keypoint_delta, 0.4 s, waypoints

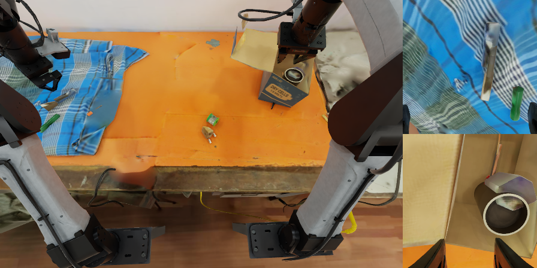R 244 378 402, 6 98 19, 99 -4 -13, 40. L -475 443 388, -32 95 8, 74 30 -60, 98. Camera 567, 1 91 41, 100 -2 0

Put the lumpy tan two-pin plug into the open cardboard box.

R377518421483504449490506491 L500500500503501497497499502
